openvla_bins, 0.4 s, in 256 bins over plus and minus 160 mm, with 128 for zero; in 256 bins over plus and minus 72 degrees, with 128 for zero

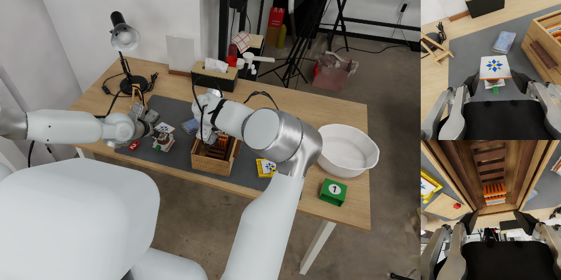R 37 -40 1131, 12 13 98, -92 -35 16, 78. L -203 -35 1171, 27 3 96, 86 43 -25, 66. Camera 968, 0 -66 -75

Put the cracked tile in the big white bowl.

121 128 133 127 128 116 197 120 137 138 129 128 116 63
